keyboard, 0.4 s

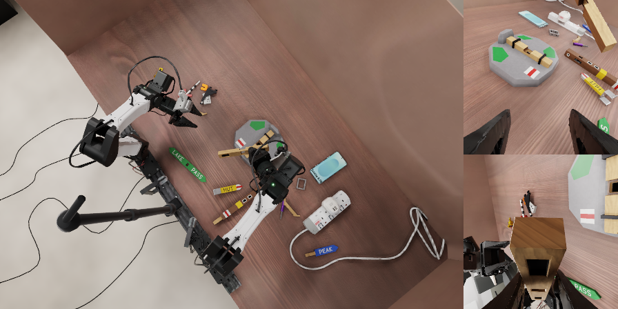R 74 1194 185, -40 62 68, 30 78 -54, 22. L -131 1253 316, 85 38 -37, -29 -24 -92, 50. Camera 1406, 0 99 15, 100 0 0

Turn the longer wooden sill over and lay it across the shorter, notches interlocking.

R> d14 f21 w10 k10 e10 j8 x11 L> d1 r1
